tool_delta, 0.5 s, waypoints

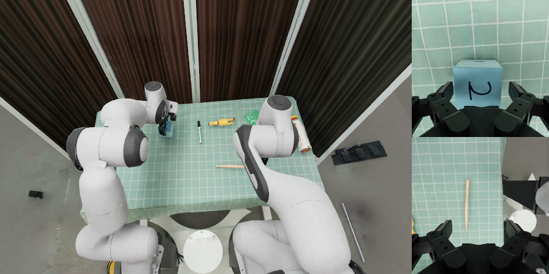R 201 885 419, -1 100 -2, 1 -2 -100, 85. L -233 1113 683, 0 100 -1, -3 -1 -100, 85. Camera 1178, -1 87 49, 100 1 0

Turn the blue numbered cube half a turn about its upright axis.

L499493526501500500500
